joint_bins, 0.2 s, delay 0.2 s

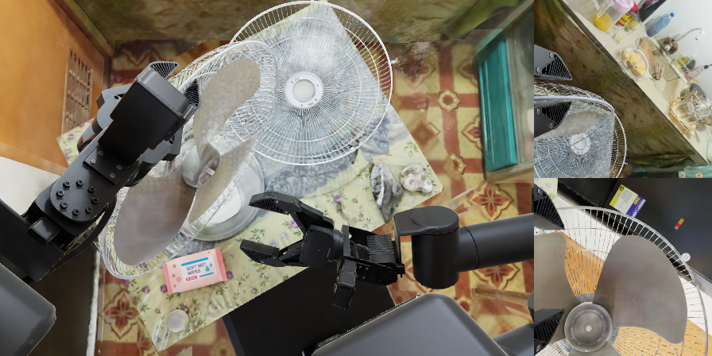R joints -17 -54 74 -138 8 11 -21, 289 82 312, 57 82 -1, 67 -46 58, 87. L joints 54 117 95 -127 103 61 6, 458 93 553, 61 -51 -61, -79 -49 -38, 26. Camera 231 61 1047, 15 -6 -99, -35 -94 0

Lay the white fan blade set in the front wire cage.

121 137 122 129 127 135 134 206 128 128 128 128 128 128 128 0
